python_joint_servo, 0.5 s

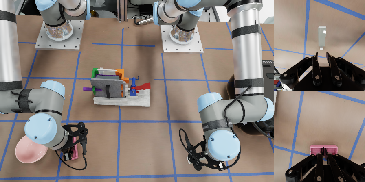R joints 93 -52 87 -125 -89 -102, 675 -209 23, 0 1 -100, 97 26 0, 12. L joints -86 -131 -76 -66 110 78, 714 383 70, -9 33 -94, -97 -25 0, 35. Camera 826 17 823, -47 7 -88, 2 100 7
right.servo_j([1.621, -0.905, 1.513, -2.177, -1.555, -1.784])
right.gripper.move(0.012)
left.servo_j([-1.493, -2.278, -1.334, -1.148, 1.912, 1.367])
left.gripper.move(0.035)

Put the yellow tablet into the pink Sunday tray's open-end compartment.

right.servo_j([1.552, -1.052, 1.602, -2.116, -1.555, -1.859])
right.gripper.move(0.035)
